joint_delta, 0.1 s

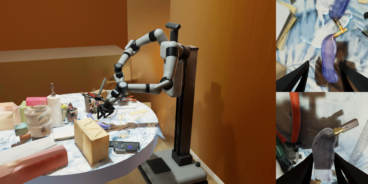R joints -53 47 -74 -96 -49 -35 -57, 377 -133 51, 0 0 -100, 9 100 0, 39. L joints -22 23 -18 -88 -30 42 -59, 601 199 70, 40 -23 -89, -81 -55 -22, 57. Camera 908 1767 825, -32 -88 -34, -94 34 0

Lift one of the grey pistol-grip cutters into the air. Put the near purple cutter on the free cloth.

R500500500500500500500461 L494490523526527497468501
